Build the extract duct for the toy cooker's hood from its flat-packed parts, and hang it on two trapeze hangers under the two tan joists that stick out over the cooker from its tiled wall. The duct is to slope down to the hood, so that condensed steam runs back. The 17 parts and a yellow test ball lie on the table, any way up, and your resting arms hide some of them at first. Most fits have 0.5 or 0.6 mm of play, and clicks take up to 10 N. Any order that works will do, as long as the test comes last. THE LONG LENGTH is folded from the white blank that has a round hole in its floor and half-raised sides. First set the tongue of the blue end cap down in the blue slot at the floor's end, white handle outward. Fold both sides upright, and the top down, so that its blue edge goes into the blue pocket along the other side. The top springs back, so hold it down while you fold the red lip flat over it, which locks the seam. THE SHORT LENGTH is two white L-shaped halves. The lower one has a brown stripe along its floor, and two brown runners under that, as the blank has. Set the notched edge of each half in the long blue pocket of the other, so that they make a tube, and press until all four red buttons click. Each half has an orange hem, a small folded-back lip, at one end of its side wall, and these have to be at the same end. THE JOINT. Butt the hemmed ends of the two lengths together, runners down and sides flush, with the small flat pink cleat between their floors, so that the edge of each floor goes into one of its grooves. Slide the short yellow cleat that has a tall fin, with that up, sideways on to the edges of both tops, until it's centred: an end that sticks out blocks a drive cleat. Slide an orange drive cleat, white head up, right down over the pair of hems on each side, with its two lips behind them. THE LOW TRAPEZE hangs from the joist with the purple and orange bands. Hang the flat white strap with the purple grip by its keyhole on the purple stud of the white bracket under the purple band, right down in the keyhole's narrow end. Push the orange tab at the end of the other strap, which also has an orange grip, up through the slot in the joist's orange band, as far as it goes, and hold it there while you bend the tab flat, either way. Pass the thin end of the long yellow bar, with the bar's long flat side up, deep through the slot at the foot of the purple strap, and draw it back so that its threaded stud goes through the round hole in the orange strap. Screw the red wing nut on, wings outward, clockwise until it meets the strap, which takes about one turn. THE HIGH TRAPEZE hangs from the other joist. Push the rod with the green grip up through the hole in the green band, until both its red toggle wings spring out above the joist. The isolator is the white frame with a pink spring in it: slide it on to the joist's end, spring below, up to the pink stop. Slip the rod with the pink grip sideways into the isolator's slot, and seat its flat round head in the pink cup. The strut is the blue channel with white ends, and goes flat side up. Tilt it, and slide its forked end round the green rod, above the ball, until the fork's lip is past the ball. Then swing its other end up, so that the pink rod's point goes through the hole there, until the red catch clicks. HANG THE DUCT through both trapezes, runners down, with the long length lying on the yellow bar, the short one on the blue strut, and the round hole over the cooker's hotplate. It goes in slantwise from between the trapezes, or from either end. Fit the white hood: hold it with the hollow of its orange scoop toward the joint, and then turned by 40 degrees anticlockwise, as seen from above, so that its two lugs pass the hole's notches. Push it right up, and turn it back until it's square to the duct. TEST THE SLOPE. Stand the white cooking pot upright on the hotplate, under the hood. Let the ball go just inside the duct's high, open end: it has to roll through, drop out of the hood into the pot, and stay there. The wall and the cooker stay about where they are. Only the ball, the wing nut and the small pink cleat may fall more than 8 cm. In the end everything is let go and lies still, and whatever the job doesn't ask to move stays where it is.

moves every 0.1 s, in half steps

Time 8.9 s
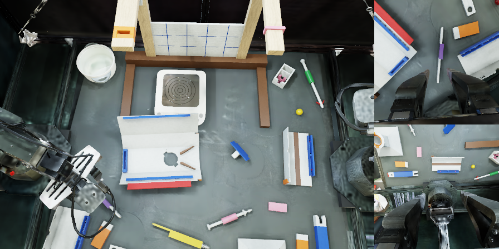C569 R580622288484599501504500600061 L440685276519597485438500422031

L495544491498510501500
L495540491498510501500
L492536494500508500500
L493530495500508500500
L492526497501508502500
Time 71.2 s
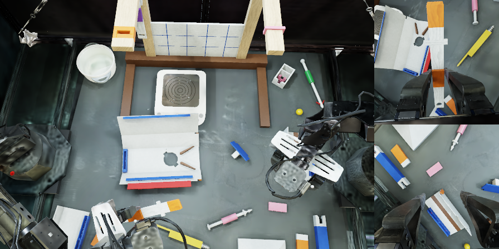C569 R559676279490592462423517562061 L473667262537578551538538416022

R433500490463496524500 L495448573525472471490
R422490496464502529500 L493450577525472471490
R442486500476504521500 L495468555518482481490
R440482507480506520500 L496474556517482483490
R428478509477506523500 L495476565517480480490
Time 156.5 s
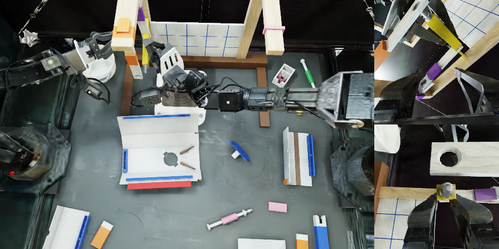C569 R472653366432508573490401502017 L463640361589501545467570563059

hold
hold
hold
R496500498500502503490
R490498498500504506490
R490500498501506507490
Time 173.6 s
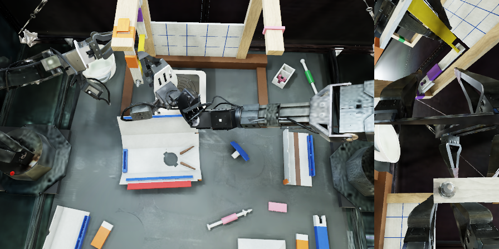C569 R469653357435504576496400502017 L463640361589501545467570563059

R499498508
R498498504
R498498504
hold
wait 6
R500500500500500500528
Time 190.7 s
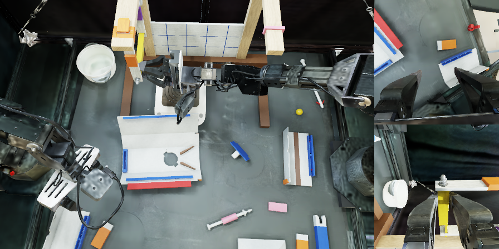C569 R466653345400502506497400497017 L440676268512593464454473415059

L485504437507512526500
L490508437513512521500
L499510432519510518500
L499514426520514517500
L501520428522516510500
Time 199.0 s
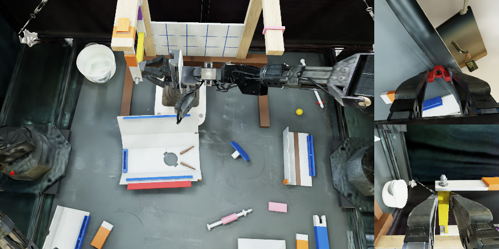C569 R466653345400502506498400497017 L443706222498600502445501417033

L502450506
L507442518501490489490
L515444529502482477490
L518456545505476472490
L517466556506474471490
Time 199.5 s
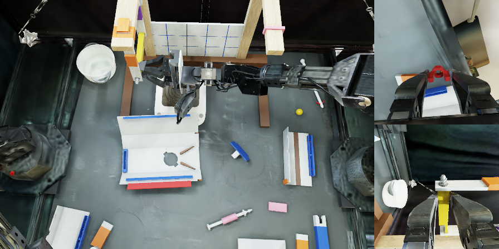C569 R466653345400502506498400497017 L445696229509599506457509410033

L516470561506474468490
L517472562508474467490
L516472561509474468490
L517474562511474470490
L518472564509474468490
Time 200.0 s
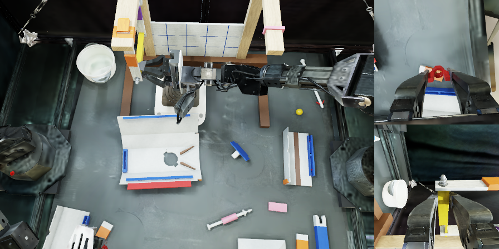C569 R466653345400502506498400497017 L449690242530594516483522404033

L518474564509474468490
L517474565511474467490
L517474565512474468490
L517474565512474468490
L517474565512474468490
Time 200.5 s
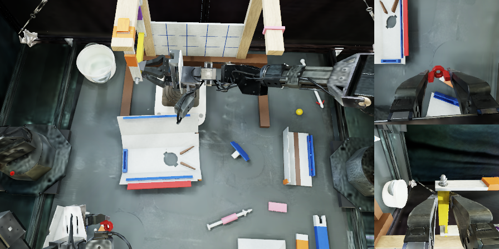C569 R466653345400502506498400497017 L452684256546583531511529405033

L518472566512474468490
L517474565512474468490
L517474565512474468490
L518474566513472470490
L518472566513472470490
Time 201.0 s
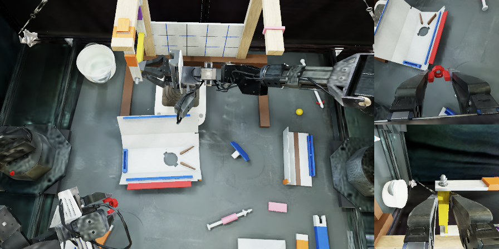C569 R466653345400502506498400497017 L455679268555570546536529411033

L518472569513470470490
L516472571512470468490
L516472571512470468490
L516472571513472470490
L516474571513470470490
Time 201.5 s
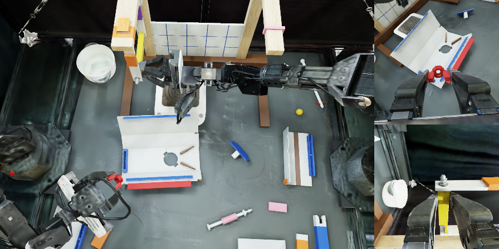C569 R466653345400502506498400497017 L459672283557552564564521426033

L515474569513470470490
L515476569515470471490
L514474570515470471490
L514474570515468471490
L514474570515468471490
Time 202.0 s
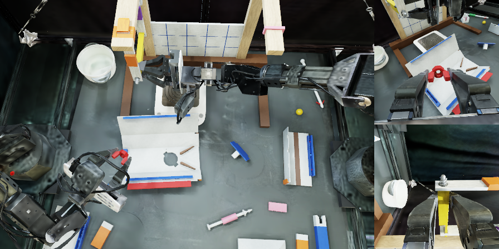C569 R466653345400502506498400497017 L461666295551536578582509443033

L512474569515470471490
L515474566515470471490
L514474565515470471490
L515472563513468470490
L515472563513470470490
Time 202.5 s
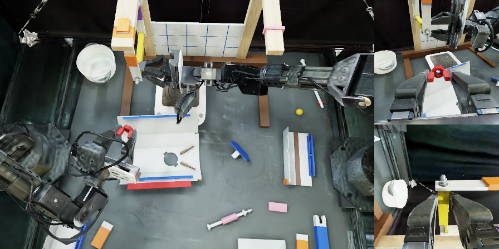C569 R466653345400502506498400497017 L464661309537519591593492464033

L515472563512470471490
L515472563512470471490
L511480540508480482490
L510484536510482484490
L510484533510482484490
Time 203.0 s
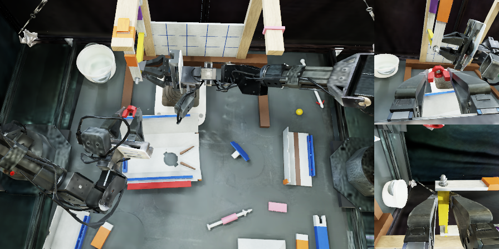C569 R466653345400502506498400497017 L466656321520508598595474482033

L512482538510482484490
L508488527506488489490
L507490520506490492490
L507490518506490492490
L506490519506490492490
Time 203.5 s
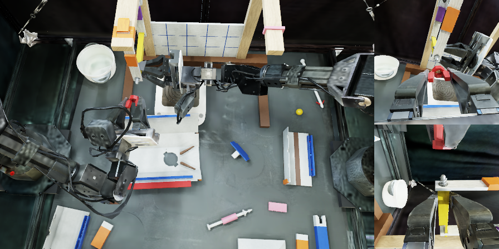C569 R466653345400502506498400497017 L467653326511504599593466491033

L504492520506490492490
L506492519505490493490
L504492517505492493490
L504492517505492493490
L505494512505494496490
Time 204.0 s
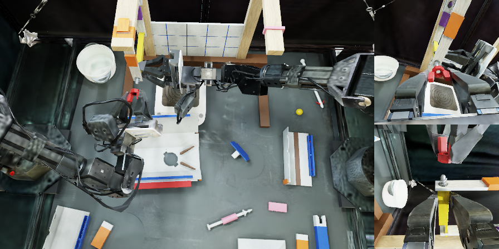C569 R466653345400502506498400497017 L468652330506502600592460496033

L505496506
L503498503
L504498502
hold
L503500503
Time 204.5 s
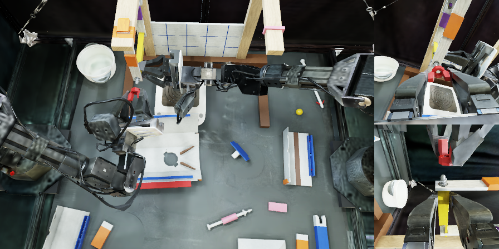C569 R466653345400502506498400497017 L468652330505501600592460496033

hold
hold
hold
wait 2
L501502504502500499490
L501506510503500497490
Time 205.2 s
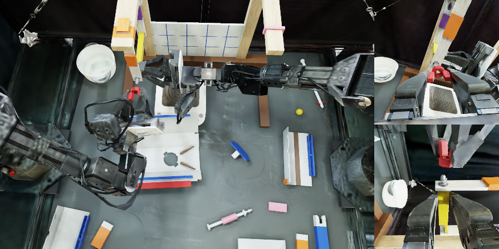C569 R466653345400502506498400497017 L468652331504500600591459496033

L501510513
L499512514503500497490
L498510510
L497506505
L497506503
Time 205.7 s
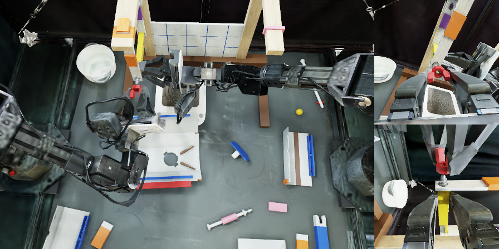C569 R466653345400502506498400497017 L469653332504498600590457496033

L497506503
L496506501
L494506502
L496504501
hold
hold
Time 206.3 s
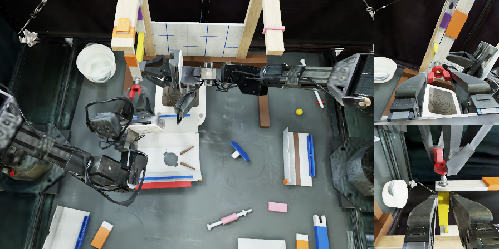C569 R466653345400502506498400497017 L468653333504498600591458495032

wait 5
L500500503
L499500508
L499500514
L500498516
L501496513
L501496513500498500490
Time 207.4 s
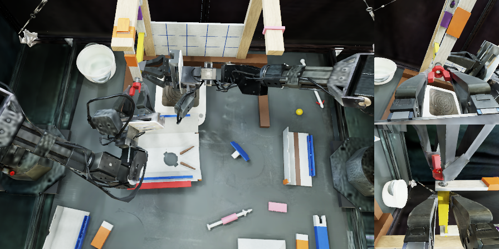C569 R466653345400502506498400497017 L468654335504498600591459496032

L501496513
L501496513
L499496508
L498496507
R499498496 L498496504
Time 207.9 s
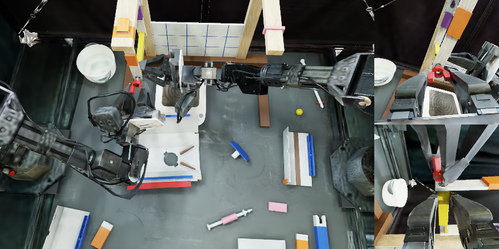C569 R467653346400502506498400497017 L468654336504498600591458496032

L498496504
L498496504
L498496504
R499498496 L498498504
R499502496 L500498503
R499500496
R499502496
R499500496
R499500496
R499500496
hold
L498498501503498546490
L498498501504496590490
R499500496 L500500500505496612490
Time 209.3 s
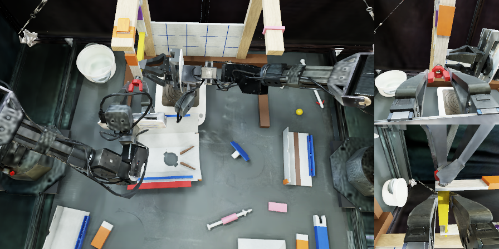C569 R467653346400502507497400497017 L468653336503498600600495496032

L503500500505496615490
R499500496 L503502500506494617490
L501504502506494617490
L501502502506494617490
L502504499505496618490
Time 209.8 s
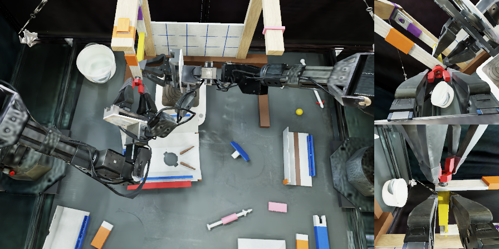C569 R467653346400502506498400497017 L469653336503497600567574500032

L501504502504496590490
L501502504503496558490
L503504503504496571490
L501504504504496600490
L500504503506496614490
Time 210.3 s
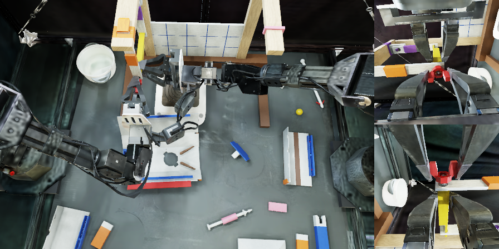C569 R467653346400502507498400497017 L469653337503497600489599504032

L498504501506496617490
R499500496 L500504500507496618490
L500504500506496617490
L500502500506496617490
L499502498506496617490
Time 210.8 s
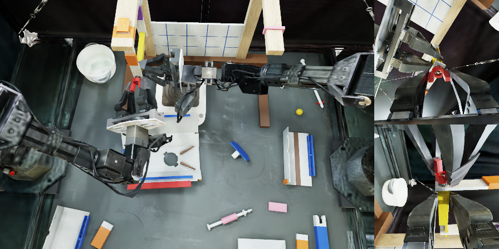C569 R467653346400502507498400497017 L470654337504496600411545505032

L499502498505496618490
L496502498505496618490
R497498497 L497502500504498587490
L497502503502498557490
L498502501502498572490
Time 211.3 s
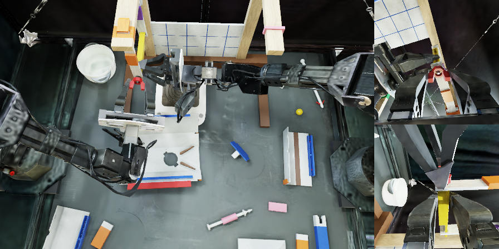C569 R467653346400502507498400497017 L469654338504496600405470503032

L497502500503496601490
L497502500505496615490
L497502500505496618490
L497500500505496618490
L497502500505496618490
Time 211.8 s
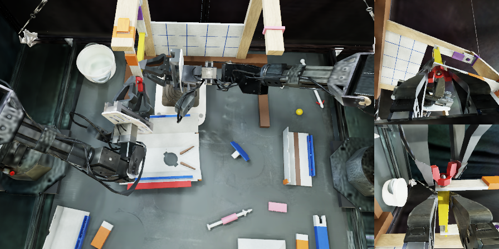C569 R467653346400502506498400497017 L469654338504497600469405499032

L499500498505496618490
L499500498505496618490
L499500498505496618490
L500500497505496618490
L499500498502496572490
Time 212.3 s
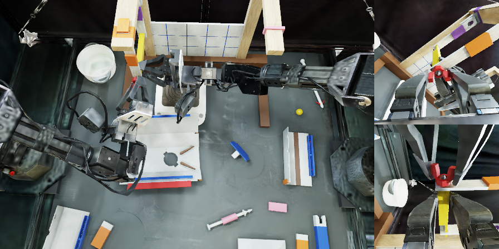C569 R467653346400503506497400497017 L468653338504497600559419495032

L502500499500498527490
hold
hold
hold
hold
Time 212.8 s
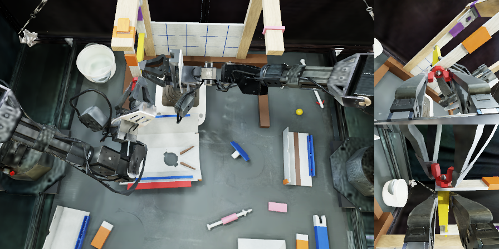C569 R467653346400502506497400497017 L468653338504498600564423496032

hold
hold
hold
L502502499500500500515
L499500498500500500515
R501500504 L500502497500502500510
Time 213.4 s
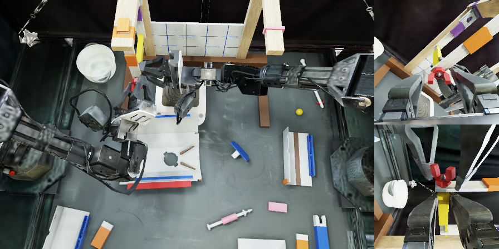C569 R466653345400502506497400497017 L468653338503498600564423497045

R502500506 L503500497
R502500506
R502500506
R504500507
R505502509
